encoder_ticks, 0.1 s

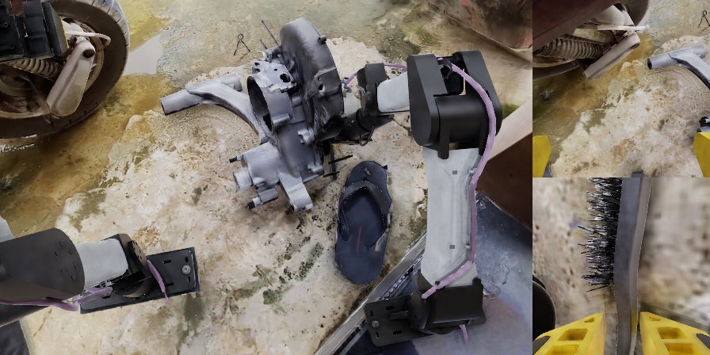R joints -6 147 80 -16 -26 -2, 396 -93 18, 2 46 -89, 27 -86 -43, 22. L joints 12 78 98 -82 5 11, 254 379 486, 45 16 -88, 31 -95 -1, 94. Camera -35 12 899, 33 5 -94, 11 -99 -1
1985,3718,2957,1871,1751,2029,22,2189,2932,3164,1112,2106,2168,94

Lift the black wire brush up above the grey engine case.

1985,3720,2953,1877,1760,2029,19,2189,2932,3164,1112,2106,2168,94
